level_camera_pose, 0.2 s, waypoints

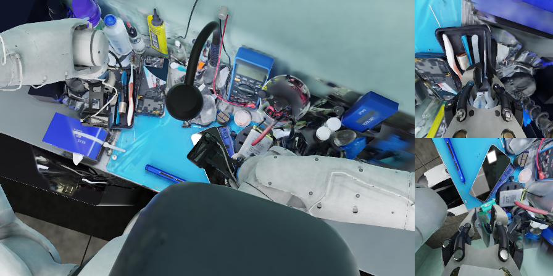R 61 859 77, -20 97 15, 60 0 80, 31. L -266 972 288, -2 99 -16, -100 0 9, 11. Camera 1004, 0 98 18, 100 0 0
R515715269480597515560500580031 L434743322498599484400500509011

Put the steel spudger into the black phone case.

R515715269479597515560500580032 L434742322498599484400500509010
